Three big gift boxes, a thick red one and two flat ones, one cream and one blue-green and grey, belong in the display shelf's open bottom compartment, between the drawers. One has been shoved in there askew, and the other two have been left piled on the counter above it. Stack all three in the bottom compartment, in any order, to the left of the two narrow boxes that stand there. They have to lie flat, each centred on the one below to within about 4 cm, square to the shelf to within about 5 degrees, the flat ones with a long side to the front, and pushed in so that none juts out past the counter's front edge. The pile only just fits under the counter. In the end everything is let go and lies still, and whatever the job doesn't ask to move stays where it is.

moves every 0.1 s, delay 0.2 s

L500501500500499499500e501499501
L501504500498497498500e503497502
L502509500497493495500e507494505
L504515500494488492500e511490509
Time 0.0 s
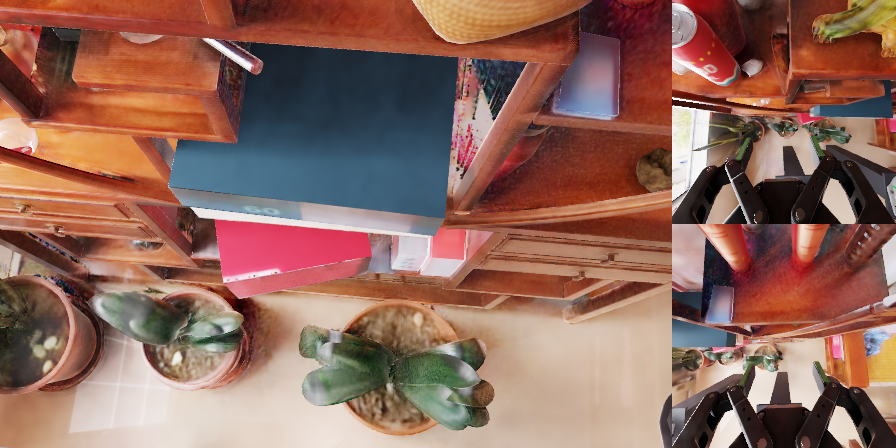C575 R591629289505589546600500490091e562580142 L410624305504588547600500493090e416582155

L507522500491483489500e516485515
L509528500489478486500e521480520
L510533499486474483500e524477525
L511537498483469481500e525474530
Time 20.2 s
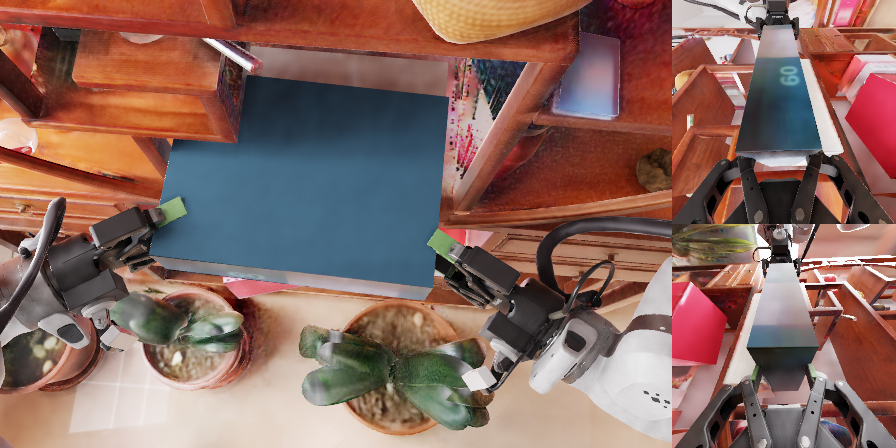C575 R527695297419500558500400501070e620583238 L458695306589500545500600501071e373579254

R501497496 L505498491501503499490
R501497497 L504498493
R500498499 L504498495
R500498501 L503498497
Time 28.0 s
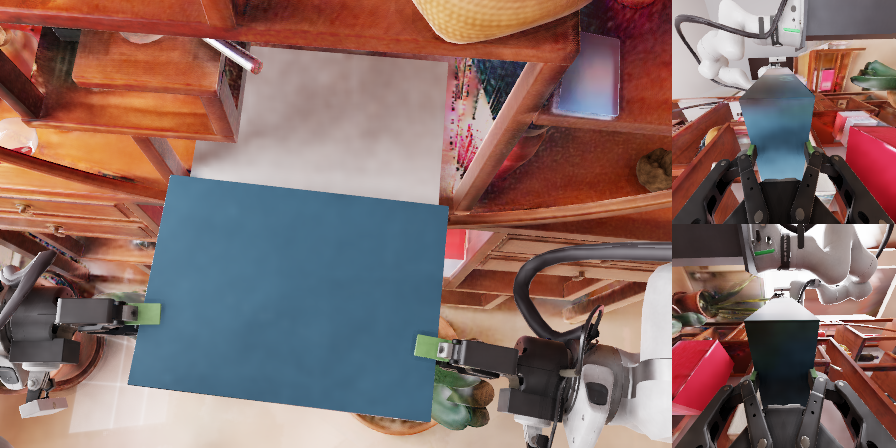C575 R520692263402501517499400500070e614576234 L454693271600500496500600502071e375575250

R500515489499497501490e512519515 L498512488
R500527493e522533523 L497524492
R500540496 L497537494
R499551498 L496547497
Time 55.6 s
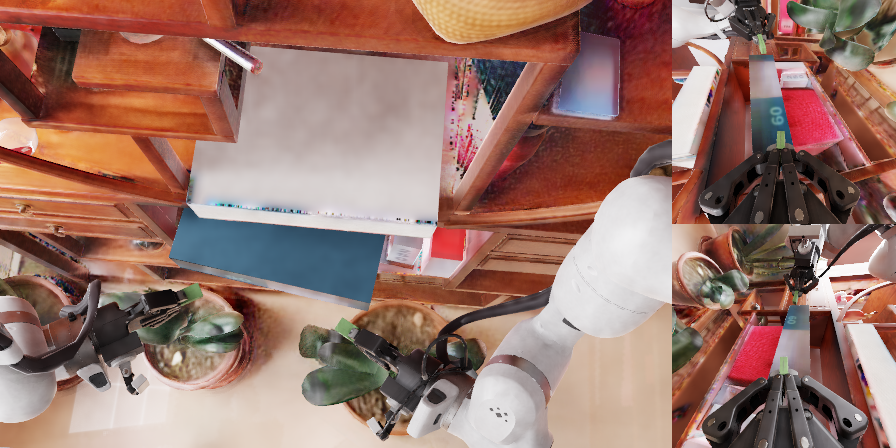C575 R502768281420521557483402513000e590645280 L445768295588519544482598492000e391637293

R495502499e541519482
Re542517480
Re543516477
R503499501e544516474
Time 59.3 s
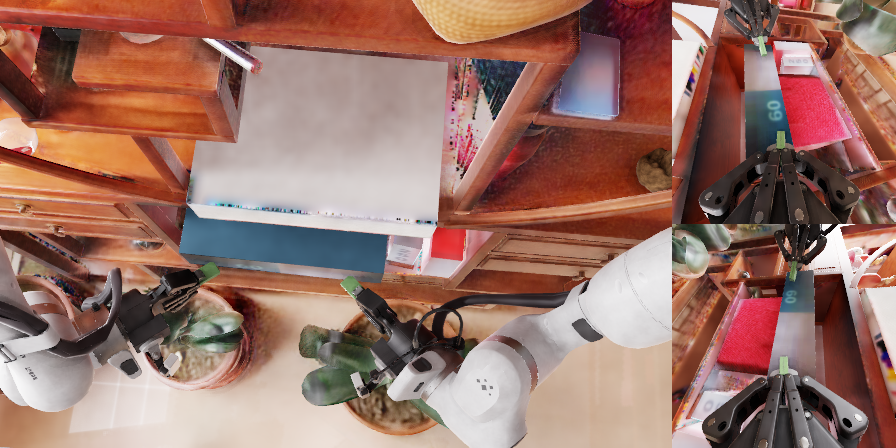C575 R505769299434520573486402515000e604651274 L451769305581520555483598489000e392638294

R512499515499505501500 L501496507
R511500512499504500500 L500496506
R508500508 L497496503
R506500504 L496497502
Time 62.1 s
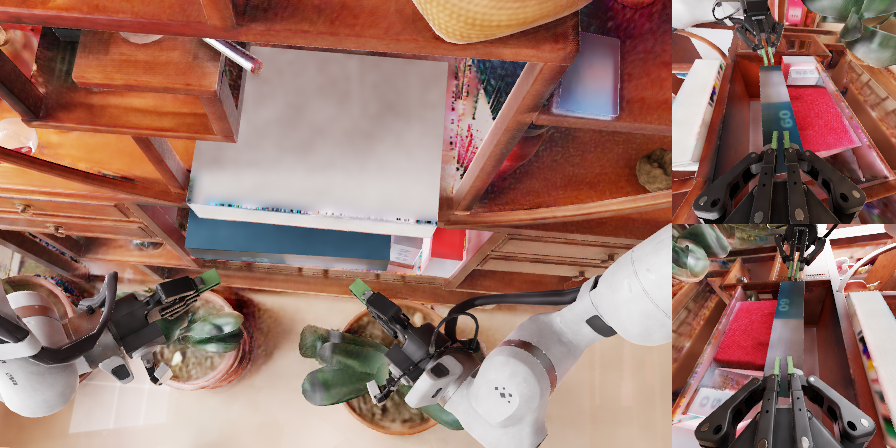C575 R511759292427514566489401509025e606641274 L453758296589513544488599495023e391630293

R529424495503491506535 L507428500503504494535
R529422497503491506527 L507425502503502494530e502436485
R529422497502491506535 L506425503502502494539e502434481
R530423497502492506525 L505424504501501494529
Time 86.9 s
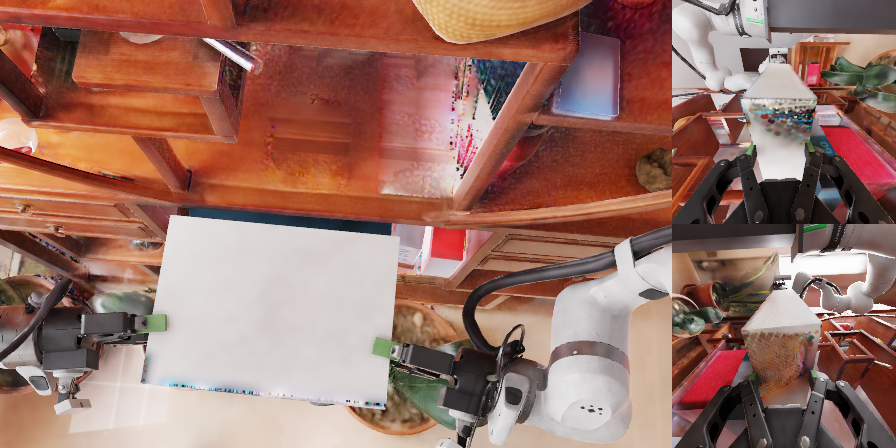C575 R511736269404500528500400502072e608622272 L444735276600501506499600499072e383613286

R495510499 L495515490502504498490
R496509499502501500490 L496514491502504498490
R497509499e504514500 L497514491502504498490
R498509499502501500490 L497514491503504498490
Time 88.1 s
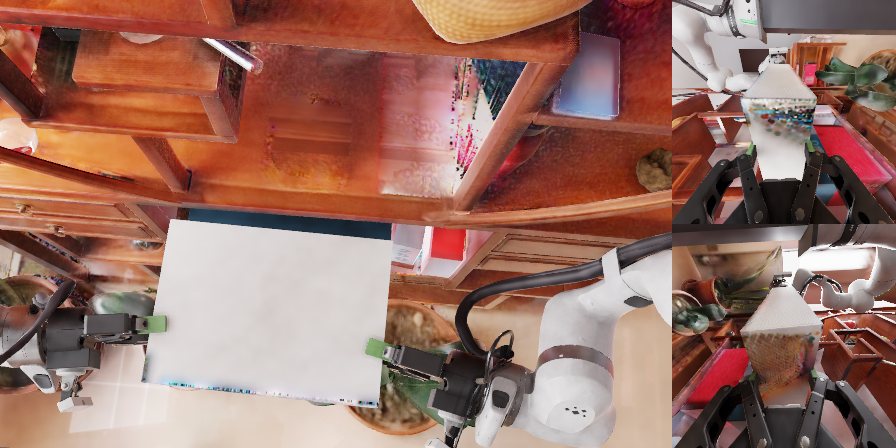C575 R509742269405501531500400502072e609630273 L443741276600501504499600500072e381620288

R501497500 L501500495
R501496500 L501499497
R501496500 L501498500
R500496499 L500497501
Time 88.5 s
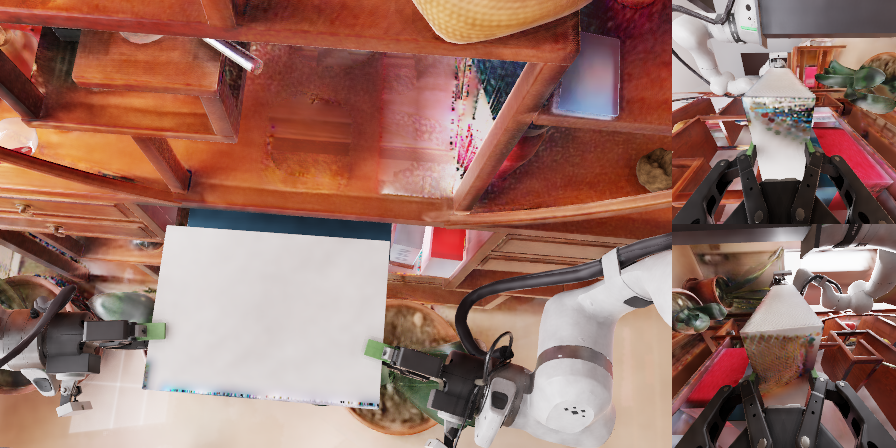C575 R509743269405501531499400501072e609630272 L443742274600500502500600501072e381622288

R500496499 L500497501
R500496498 L500497501
R500496498 L500497501
R500496498 L500497501
R500496498 L500497501
R500496499 L500497501
R499497499 L500497502
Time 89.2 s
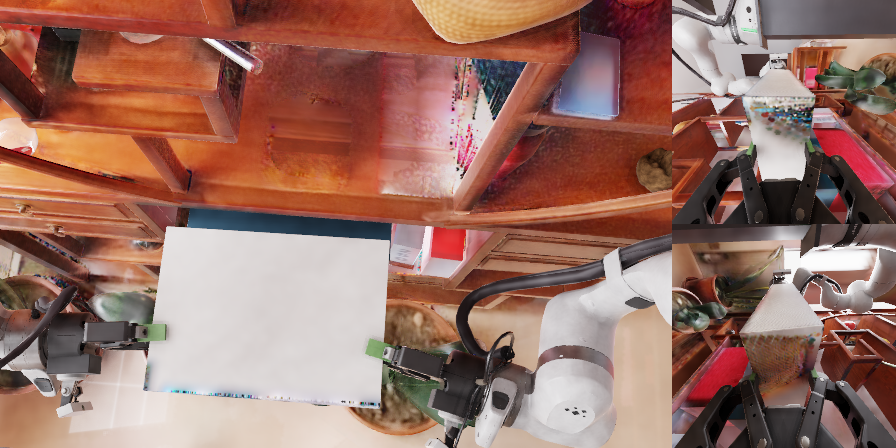C575 R510743270405501531499400500072e610630272 L443742274600499502501600501072e381622288

R499497499 L500498502
R499498500 L500498502
R499498500 L500498502
L500498502
L500498502
hold
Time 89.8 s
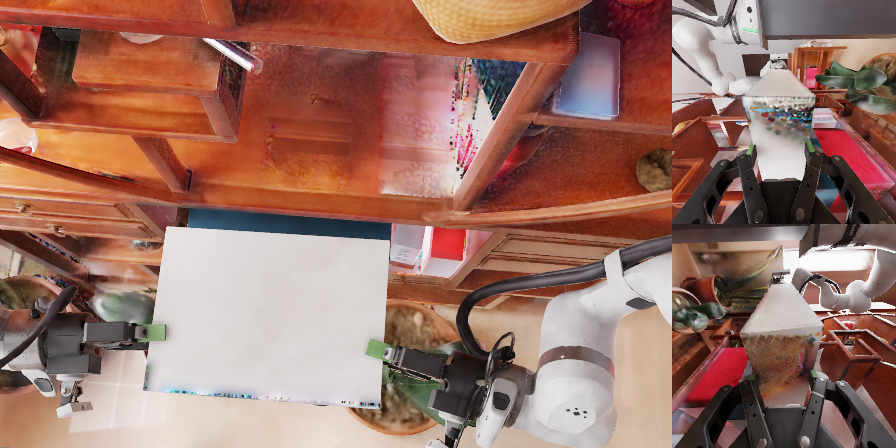C575 R510742269405500531500400500072e610630272 L443742274600499502501600501072e381622288

hold
hold
hold
hold
R500504499 L501503501
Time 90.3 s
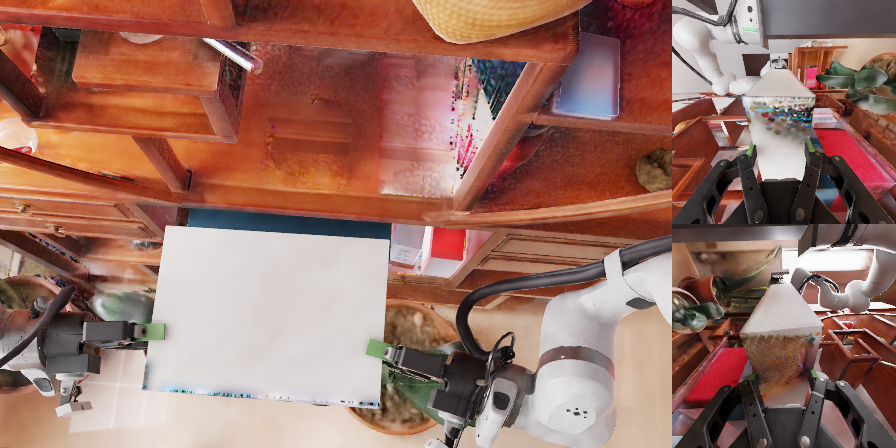C575 R510742270405499531501400500072e610630272 L443742274600499502501600501072e381622288

R500507500 L501505501
R501508502499500500490 L502507504
R501510505499501500490 L502509506501498500490
R502511512500504500490 L502510513501496500490
R502511518500506500490 L502510520501494500490
R503511527500509500490 L503510528501490500490
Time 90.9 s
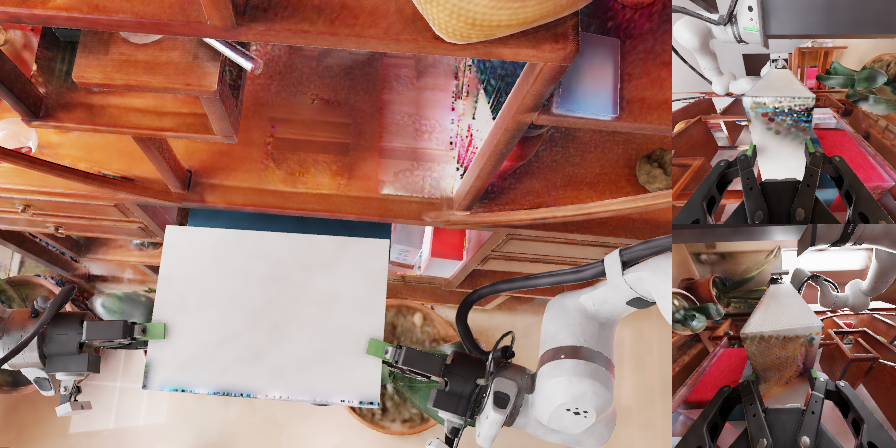C575 R510742270405499531501400501071e610630272 L443742275600499503501600500072e381622287

R503510534499512499490 L502509534500487500490
R503510541499514499490 L502509539500486500490
R503510546499515499490 L501510541500486500490
R503510549499516499490 L502510542500486500490
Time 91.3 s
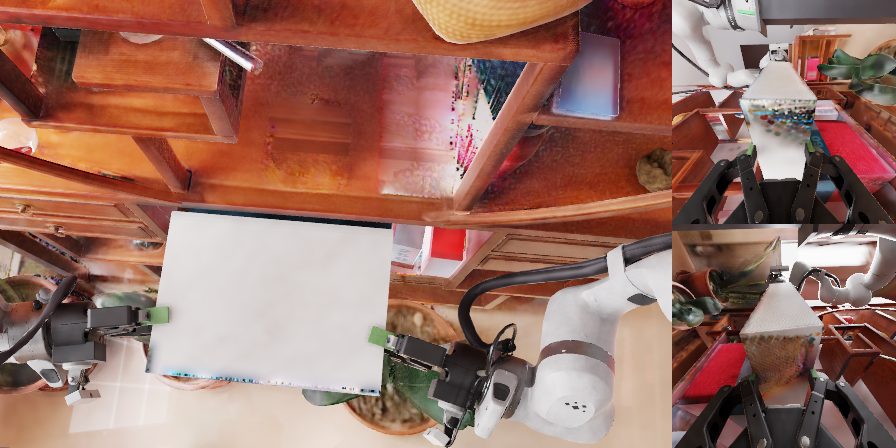C575 R511742278407499538502400500071e611630272 L444742284599499513501600501072e380622287

R504511550499516499490 L502510543500486500490
R504512550499516499490 L503511543499487501490
R505513550499516499490 L503511542499487501490
R504513537499512499490 L503512530499491501490e493508497
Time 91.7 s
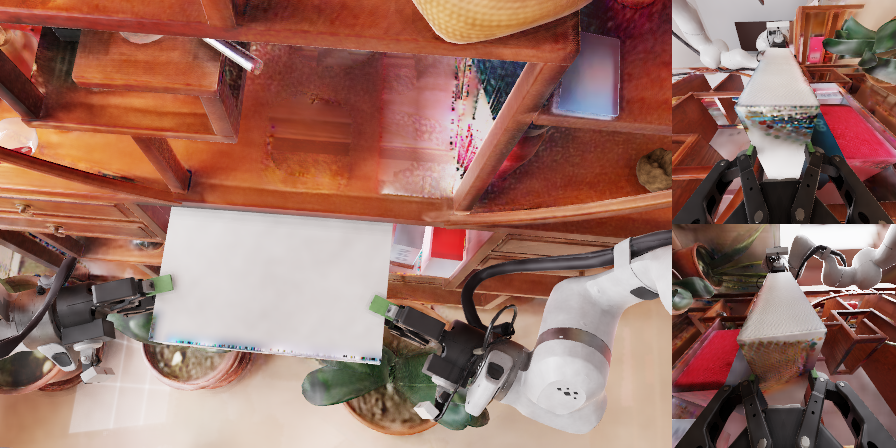C575 R512742288411498546502400500071e611631271 L444742295597498525502600502071e378622286

R504514532499511498490 L503513525499492501490e492509497
R504515529499511498490 L503514522498492501490
R503516528499511498490 L502516520498492501490
R504518527499511498490 L503517518498493501490
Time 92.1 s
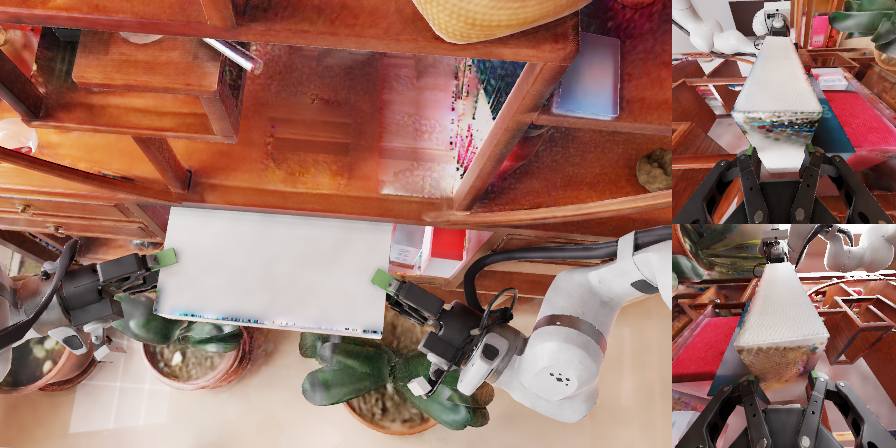C575 R512742297415498553502400500072e612632271 L445742304595498532502600503072e378622286

R504517526499511498490 L503517518498494501490
R504517525499510498490 L504516517498494501490
R504515521499509498490 L504515514498495501490
R504514520499509498490 L504514513498496501490
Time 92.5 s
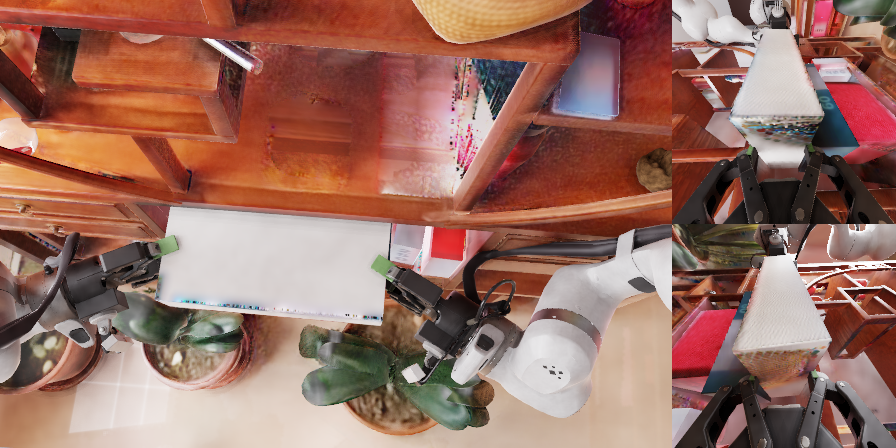C575 R513743302418498557503400500072e612633271 L445743308593498537502600503072e377623286

R504514519499508497490 L504514512498496501490
R504514519499508497490 L503514513498496501490
R503514517499508497490 L503514511498496501490
R503515516499507497490 L503515510498497501490
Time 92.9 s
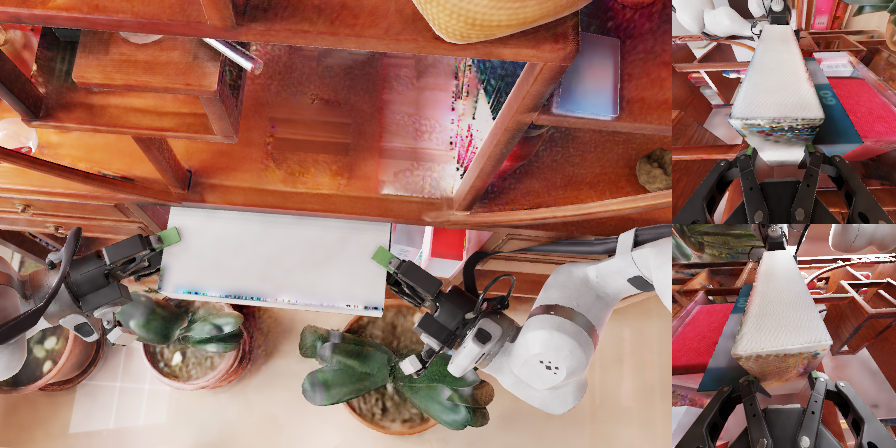C575 R513743305420497559503400500072e612634271 L445743311592497540502600503071e377624286

R503517515499507497490 L503517509498497501490
R503517513499506497490 L503517507498498501490
R503516512499506497490 L503516506498498501490
R503515511498506497490 L503515505497498501490
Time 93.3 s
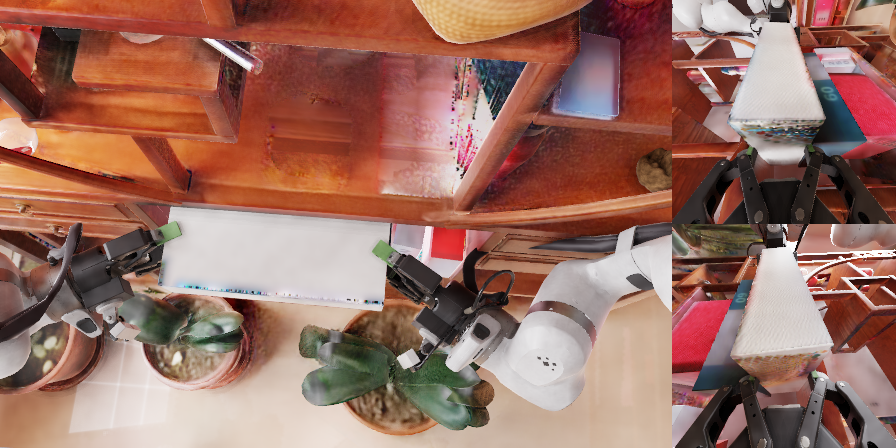C575 R514744307420497561503400499072e612634271 L445743313591497541502600503072e377624286

R503515510498506497490 L503515505497498501490
R503515510498505497490 L504515504497498501490
R503515510498505497490 L504515504497498501490
R503514508499504497490 L504514504
R503514507499504497490 L504513503
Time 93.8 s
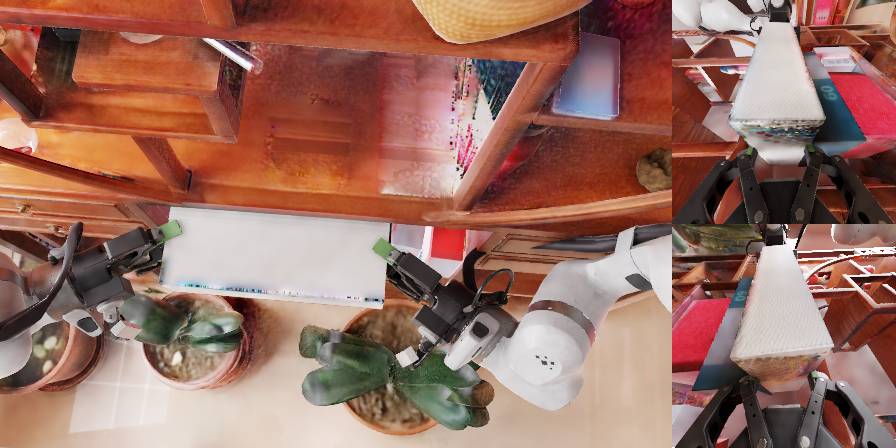C575 R514744308422498562503400500072e613635271 L445744314591497542502600503071e376625286

R502513506500503497490 L504512503
R502512505500501497490 L504512503
R502512503500500497490 L504512503
R502512503500500497490 L504512503
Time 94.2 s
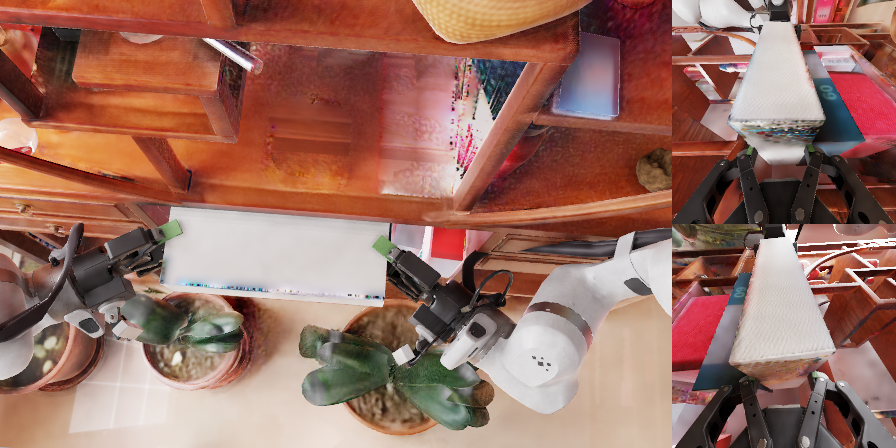C575 R514745309424497565504400501072e613636270 L445744314590497543502600502071e376625285

R502511503500499496490 L504512502
R502511503500499496490 L504512502
R502511503500499496490 L504512502
R502511503500499496490 L504512502
R502511503500499496490 L504512502
R502511503500499496490 L504512502
R502511503500499496490 L504512502
R502511502500499496490 L504512502
R502504501500498496490 L504505501499501502490
R502497499500497496490 L505498499499502502490
R502497492500494496490 L504497492499505502490
R501497484500491496490 L504497484499508502490
R500497478500488497490 L504497478499511502490
R500497472500486497490 L504497473499514502490
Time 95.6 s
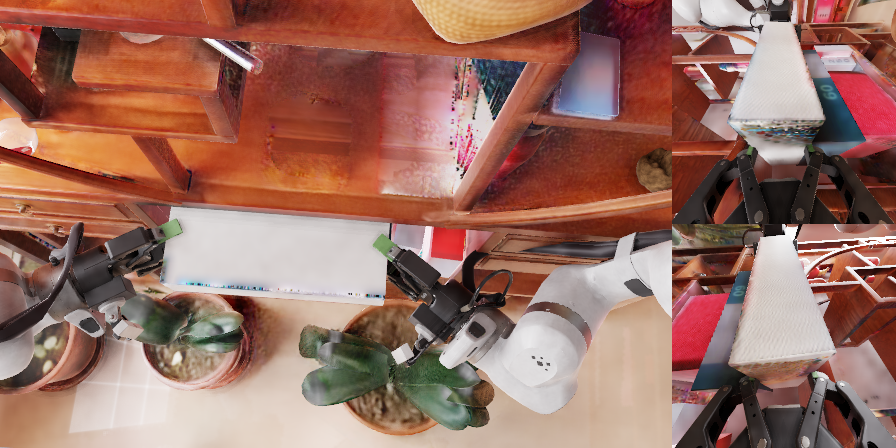C575 R514744309424497565504400501072e614636270 L445744314590497543502600502071e376625285

R500497472500486497490 L504497472499514502490
R500499474500486497490 L503499473499513502490
R500500476499487497490 L503500474498512502490
R500503478499488497490 L503503476498510502490
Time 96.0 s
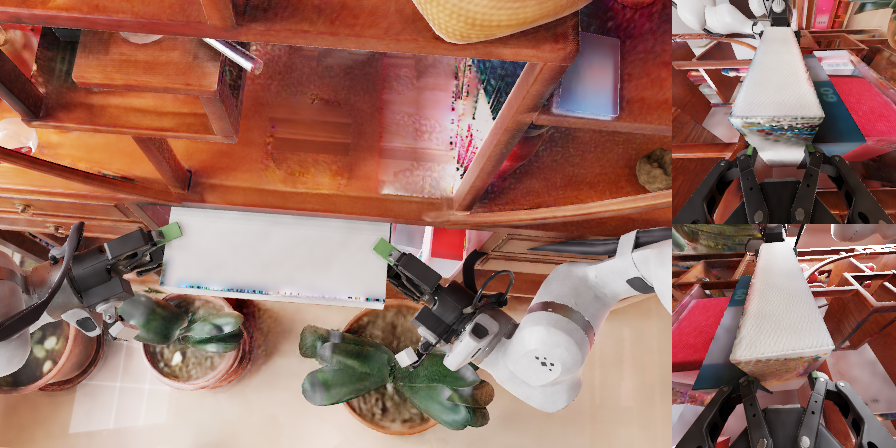C575 R514744307421497561504400500072e614636270 L446744312593497538502600503071e376625285

R500506480499489497490 L503506478498509502490
R500506481499490497490 L502506479499509502490
R500508482499490497490 L502508480499509502490
R500510483499491497490 L502510481499508502490
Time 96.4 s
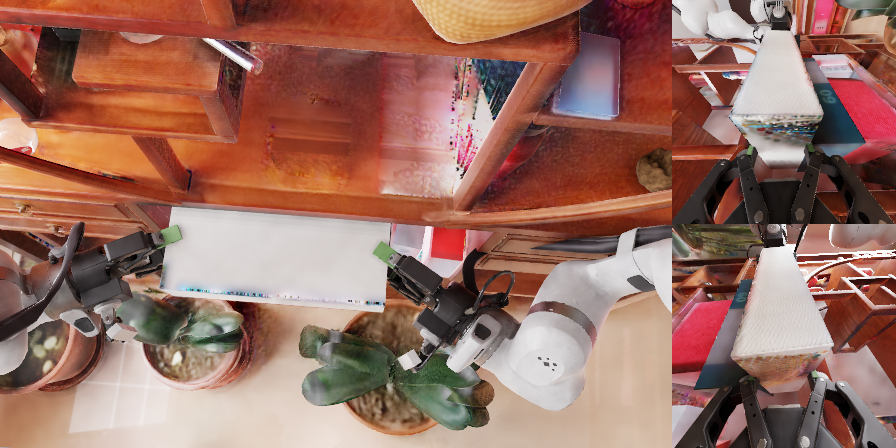C575 R514745306420497560504400500071e614636270 L446744312593497536502600502071e376625285

R500510485499491497490 L503510484499508502490
R500510487499491497490 L503510486499508502490
R500510487499492497490 L502510485499507502490
R500510487499492497490 L502510485498507502490
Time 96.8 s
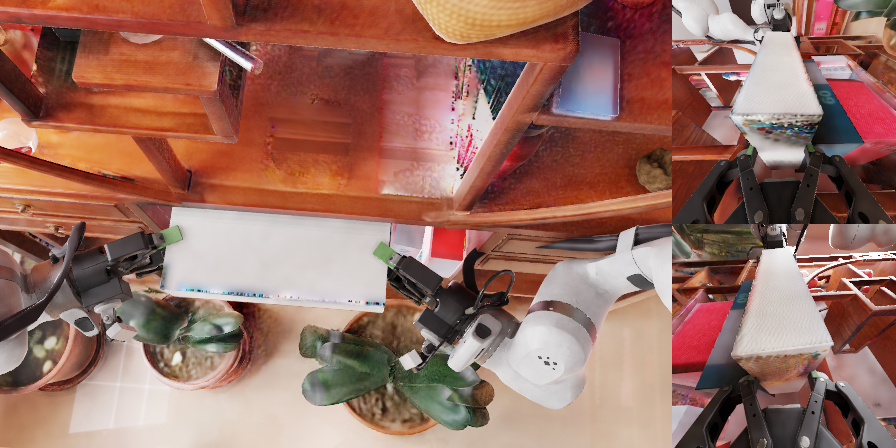C575 R514745306419497559504400500071e613636270 L446745312593497535502600503071e376626286

R500509486499492497490 L502510484498507502490
R500509485499492497490 L502510484498507502490
R500509485499492497490 L502510484498507502490
R500509485499492497490 L502510484498507502490
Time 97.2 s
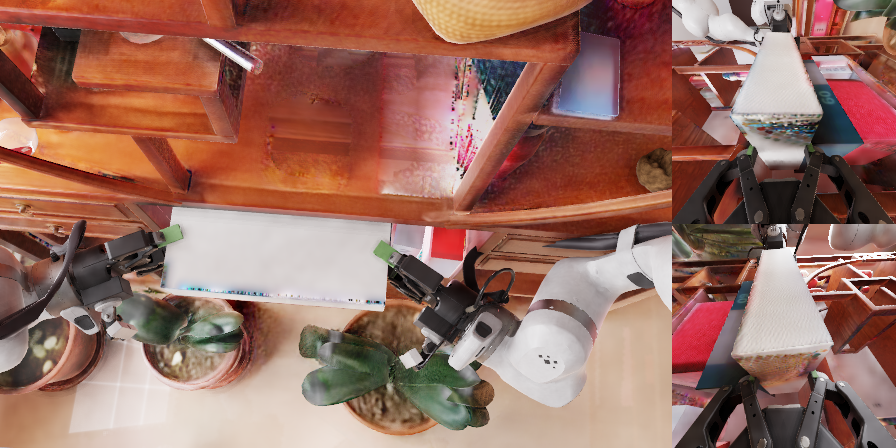C575 R514745306419497559504400500071e613636270 L446745312594497535502600503071e376626286

R500509487499493497490 L502509485498506502490
R500508490499495497490 L502509487498505502490
R501507493499496497490 L503508491498503502490
R502507495499498497490 L503507493498502502490
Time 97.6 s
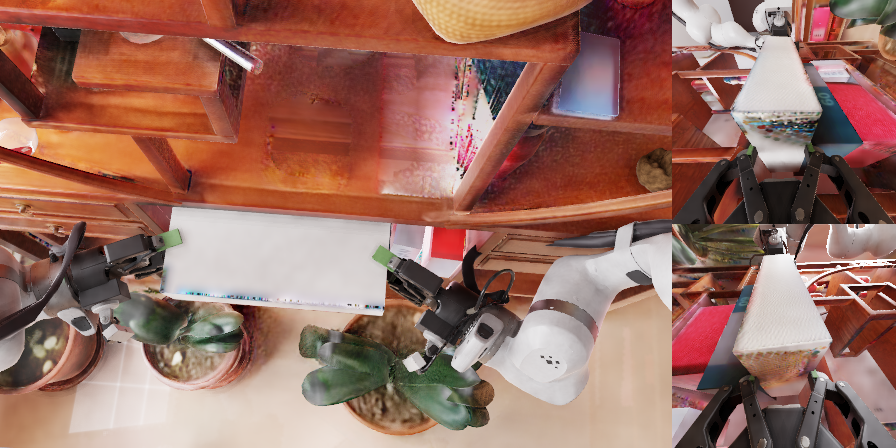C575 R513746304416497555503400500071e612636271 L445745310595497531502600503071e377626286

R502507496499498497490 L503507493498502502490
R502507496499498497490 L503507494498502502490
R502507496499498497490 L503507494498502502490
R502507496499498497490 L503507494498502502490
R502507496499498497490 L503507494498502502490
R502507497499499497490 L503507494498502502490
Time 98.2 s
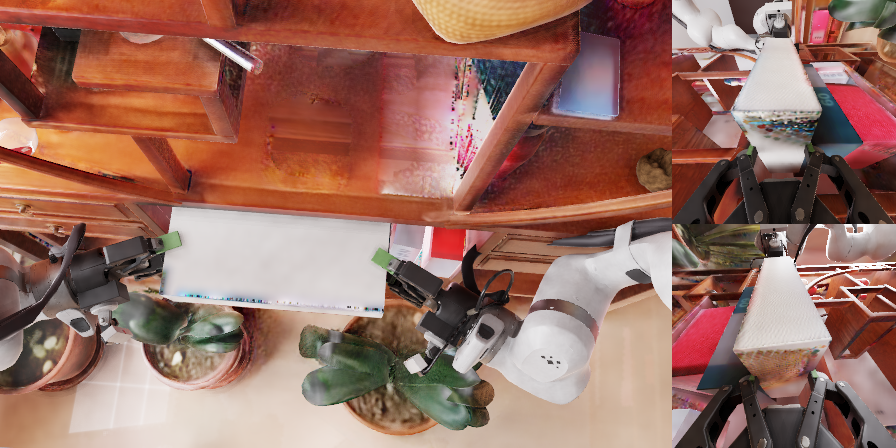C575 R513746304416497554503400500071e612635271 L445745309595497531502600503071e377626286

R502507497499499497490 L503507494
R502507497499499497490 L503507495
R502506497499499497490 L503507495
R502506497499499497490 L503507495
R503499499499499497490 L503499497
R503491501499499497490 L504492499
R503489501499499497490 L504489498
R503486501 L503486498
R503487499 L503487497
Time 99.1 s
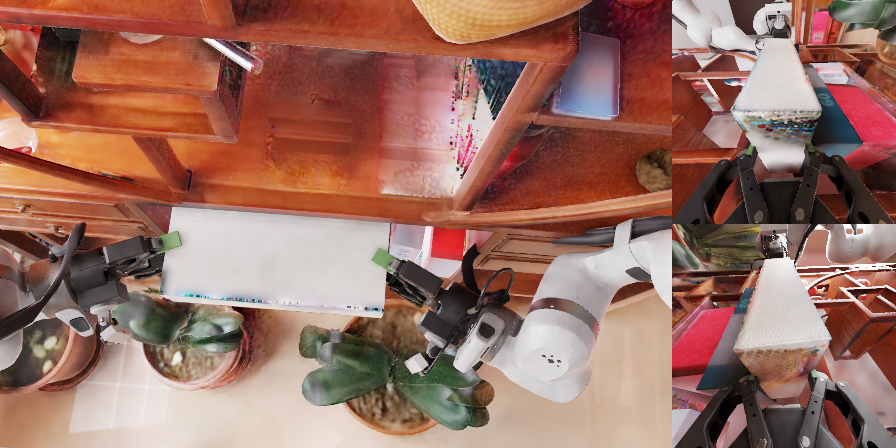C575 R513745304415498553503400500071e611634271 L445745309595497530502600502071e377626286

R502489498 L503488495
R502490491 L502489488
R501490486 L502490482
R501490483 L502489479
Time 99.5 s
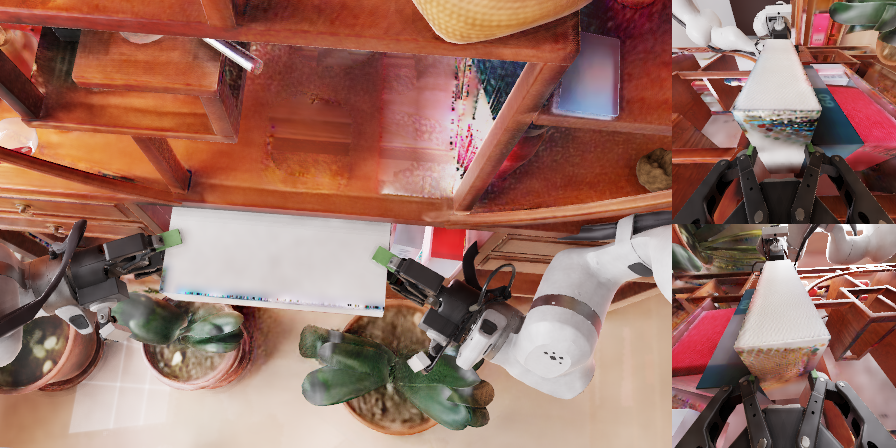C575 R513745303415499552503400502071e611633272 L446745309595498530502600501071e378625287

R501490482 L501489478
R501492484 L501492481
R500494486 L501494484
R500497490 L501497487
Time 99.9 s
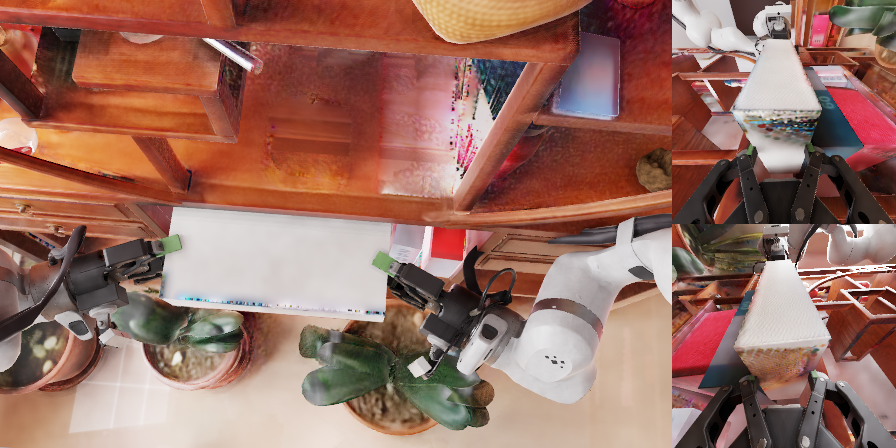C575 R513745301415500552502400502071e611633271 L446745307595498530502600500071e378625287

R500500492 L500500489
R500503492 L500503490
R500504493 L500504490
R499507493 L500506491
R499508494 L500509492
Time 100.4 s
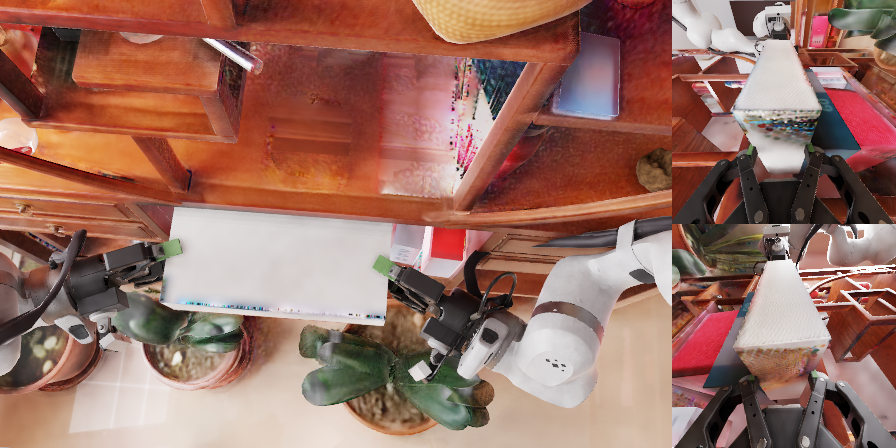C575 R513746301415500552501400502071e611633271 L446745306595498530502600501071e378626287

R499508494 L500508492
R499507494 L499507493
R498504495 L498505494
R498501495 L498503494
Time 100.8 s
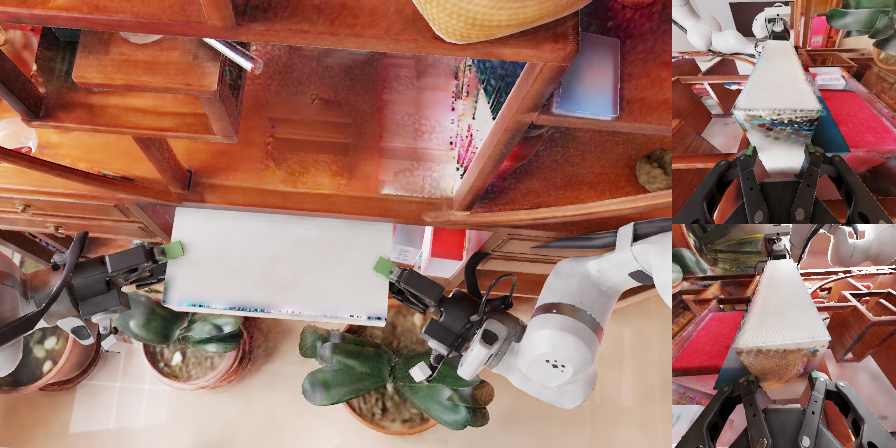C575 R514747300415500552500400501072e611634271 L446746306596498529502600502071e378627287

R498501495 L498503494
R498501495 L498502494
R498501495 L498502494
R498500496 L499502495
R499500496 L499502495
R499500497 L499501496
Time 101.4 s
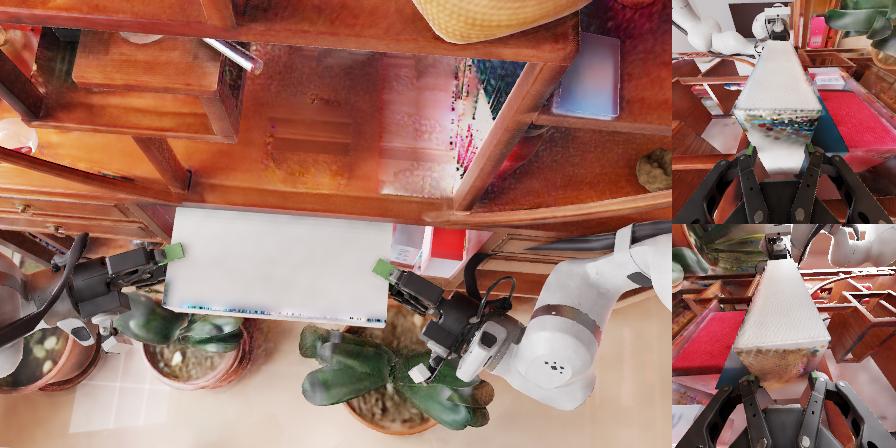C575 R514748300415500552500400500071e611635271 L446747305596498529501600502071e378627287

R499499498 L499501497
hold
hold
hold
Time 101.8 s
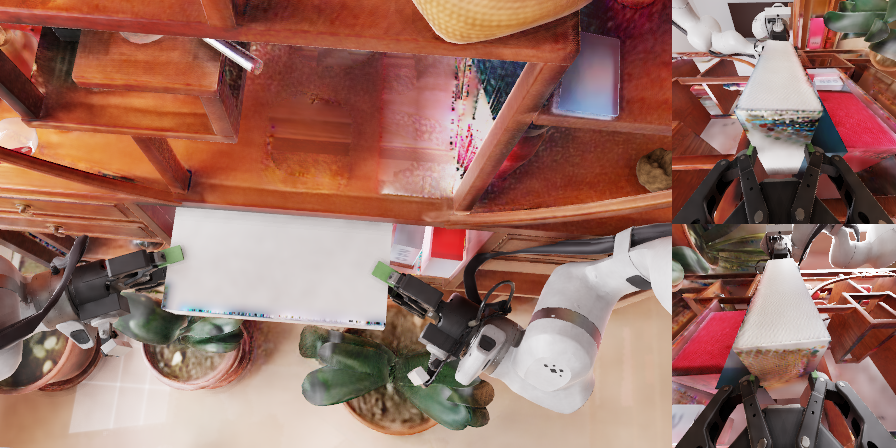C575 R513748299415500553500400500071e612635271 L446747304596499529501600501071e377627287

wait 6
R500499505498501501490 L500500505500499500490
R501500509498502501490 L501501509
R501500513499503501490 L501501513500497500490
R501500517499504501490 L501501517500496500490
R501500521499505501490 L501501521501494500490
R501501523499506501490 L501501524501493500490
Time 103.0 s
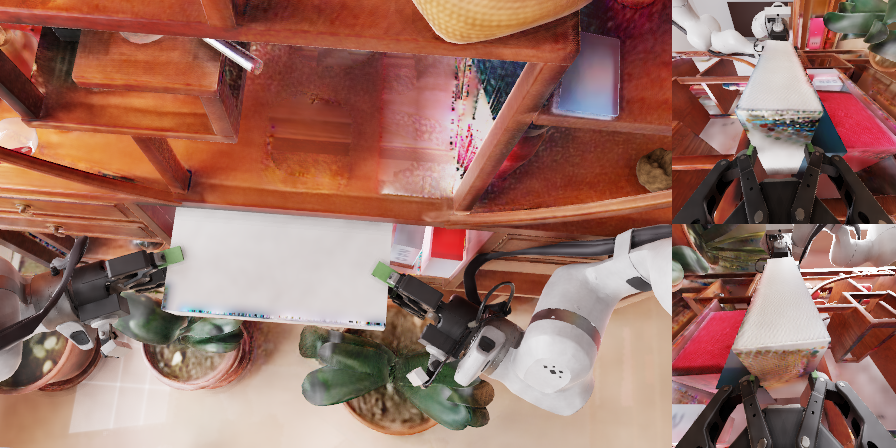C575 R514748299416500554500400500071e612635271 L446747304595499530501600501071e377627286

R501501525499506501490 L501502525501493500490
R501501526500506500490 L501502527501492500490
R501501528500506500490 L501502529501492500490
R501501529501506500490 L501502531502491500490
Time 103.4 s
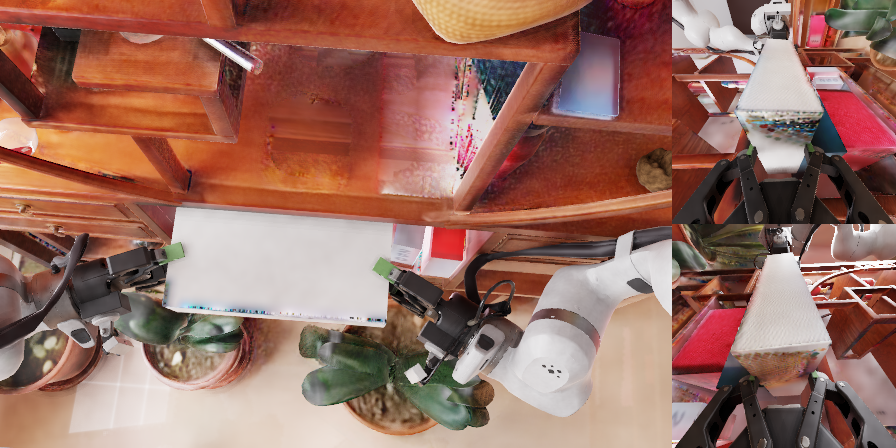C575 R514748301418501557501400502071e612635271 L446747305595499531501600500071e377626286

R501502531501506500490 L501503534502491500490
R501502531502506500490 L501503536502491500490
R501502528502505500490 L500503535502492500490
R500502525502504500490 L500503533502492500490
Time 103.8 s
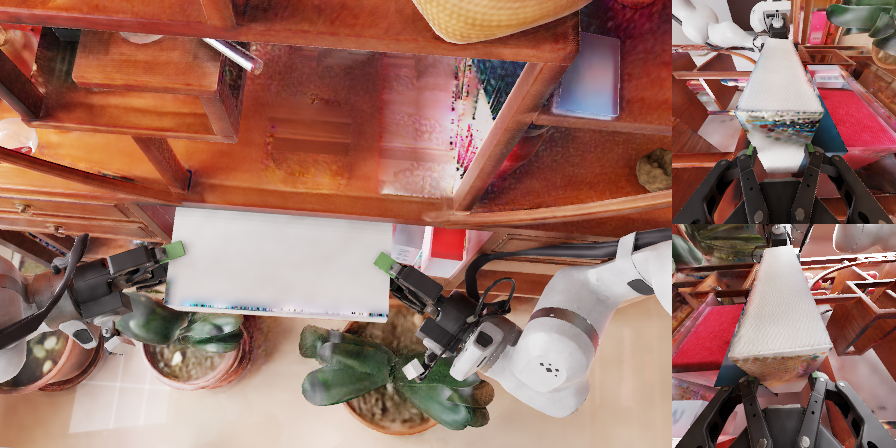C575 R515748303419501559501400503071e613635271 L446747306594499533501600500071e377626286

R500502522502503500490 L500503532502493500490
R499502521502502500490 L500503532502493500490
R499502521503502500490 L500503532502493500490
R499502521503502500490 L500503531502493500490
